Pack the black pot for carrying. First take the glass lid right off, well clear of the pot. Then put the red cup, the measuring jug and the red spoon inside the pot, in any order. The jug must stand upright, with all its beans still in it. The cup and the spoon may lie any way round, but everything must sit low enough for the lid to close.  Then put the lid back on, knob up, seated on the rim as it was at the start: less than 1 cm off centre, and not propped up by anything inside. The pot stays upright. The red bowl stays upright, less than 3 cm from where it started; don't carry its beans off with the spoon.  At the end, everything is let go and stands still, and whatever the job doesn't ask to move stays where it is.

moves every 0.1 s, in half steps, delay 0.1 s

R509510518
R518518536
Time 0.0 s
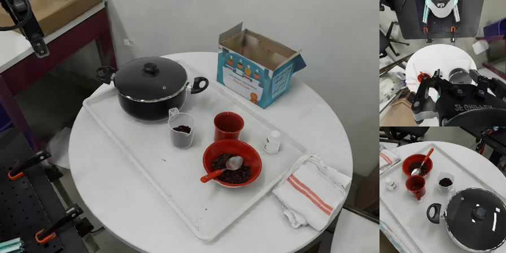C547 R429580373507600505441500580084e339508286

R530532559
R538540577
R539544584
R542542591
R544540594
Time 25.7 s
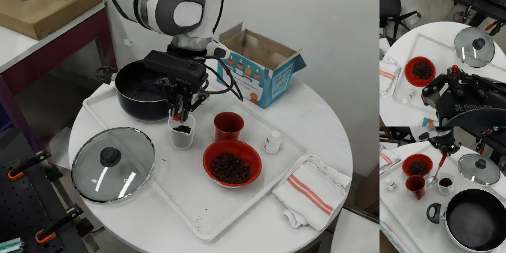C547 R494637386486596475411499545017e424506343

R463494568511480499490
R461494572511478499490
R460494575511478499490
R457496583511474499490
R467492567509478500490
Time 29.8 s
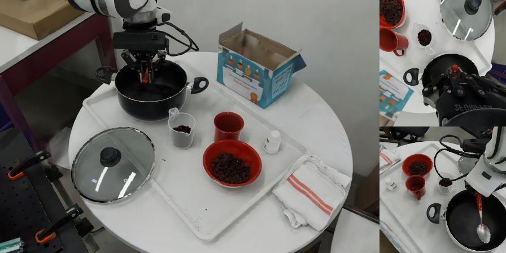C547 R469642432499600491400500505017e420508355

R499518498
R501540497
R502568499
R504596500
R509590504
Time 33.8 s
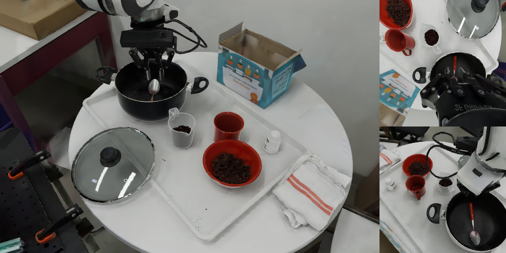C547 R479639430502600493400503507029e421508354

R528504432503494514500
R527514439505494513505
R531518446506494512505
R541524445508494512500
R535522455507496510500
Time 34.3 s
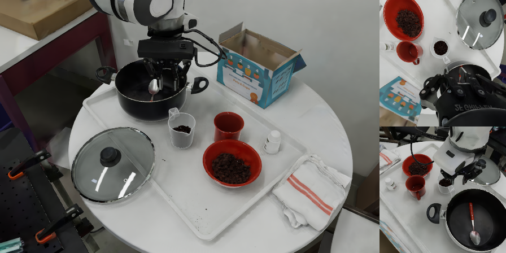C547 R488641417498600493400499506034e424508349

R544526455509496509500
R547526460509496509500
R551524463509494509500
R548522466509496509500
R535516480509496509500
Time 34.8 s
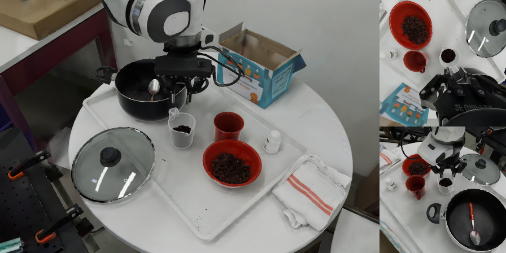C547 R498645408496600495400496506034e429510346

R527514486508496507500
R520512490508494507500
R518510491508494507500
R518510491508496507500
R516508492508496507500
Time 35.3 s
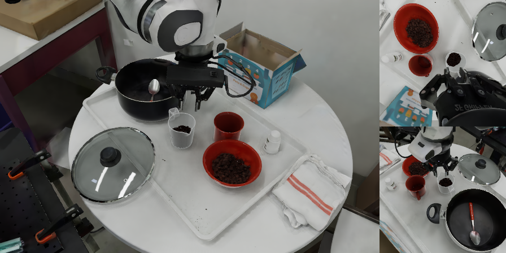C547 R503647404495600497400495505034e432512345

R514508493507496505500
R512508492507496505500
R512508492507496505500
R509506495507496505500
R506504499507496505500
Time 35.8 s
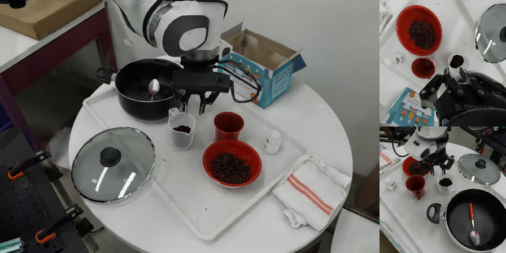C547 R506648402494600497400495505034e433513344

R503502501507496505500
R499502503507496505500
R497502504505496506500
R497502504505496506500
R499502503505498504500
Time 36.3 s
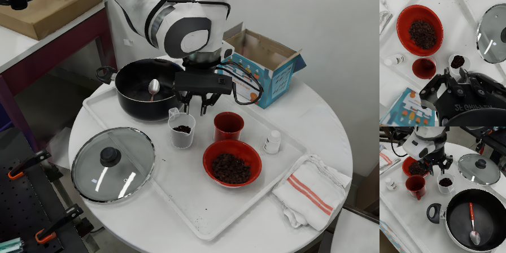C547 R506648402494600499400494505034e434514344

hold
R496500502
R496498505
R495498503
R496498502
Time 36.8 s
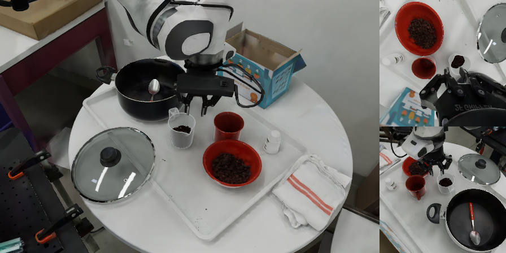C547 R506649402492600500400492504034e435514343

hold
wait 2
R499516498
R499534498
R499552498
R504564500
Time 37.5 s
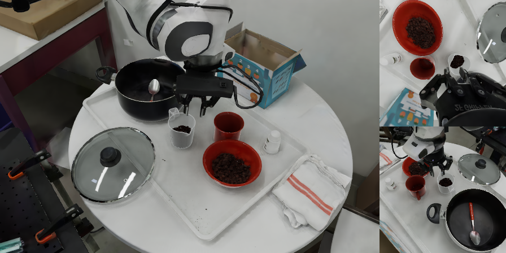C547 R505651402491600500401491504034e436516344

R510564502
R513560500
R517550498
R519542497499498494500
R519530497499498494500
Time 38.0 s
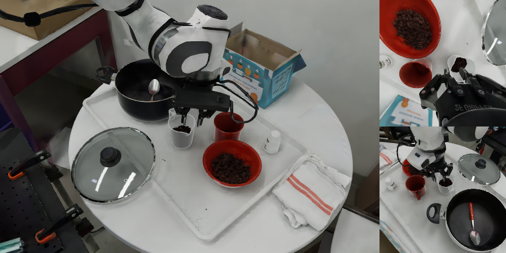C547 R504660403489599501401489505034e439520345

R517522498498498492500
R516514496498496492500
R516508496498496492500
R515506494498496492466
R515504494498496492466
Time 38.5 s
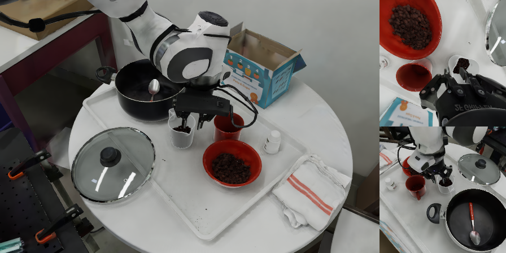C547 R504663403489599501401489505032e441522345

R515506494496498493469
R511506494497498495479
R505504497498500496488
R503504501
hold
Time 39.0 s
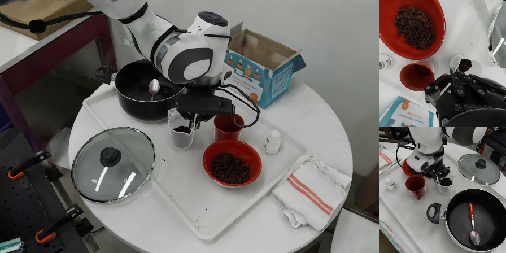C547 R506663402491600501400491503004e441523345

hold
hold
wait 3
R501480497
R501458497
R502416495
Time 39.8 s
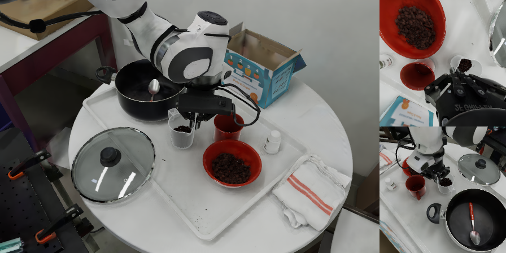C547 R507663402492600501400492503003e440521346

R499374494
R494334492
R484360490
R473350491499502507497
R456352502500504509497
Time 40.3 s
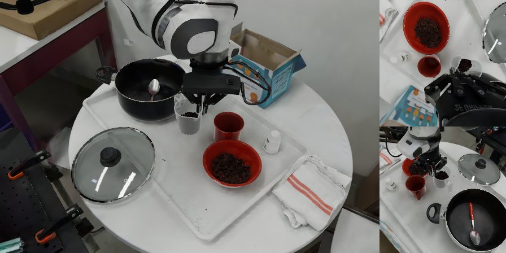C547 R511644403496600500400496503003e434514343

R443344511500508509497
R423378530502514508497
R407418546502522508497
R393456555500526509497
R405480542499520512497
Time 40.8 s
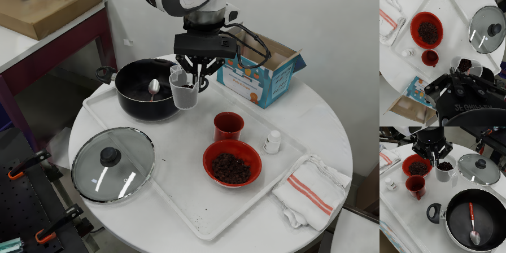C547 R505626410496600501401496511003e425506342

R408490543500522509497
R410492544500524509497
R408492552501528506497
R419488544503522505497
R419488548503522505497
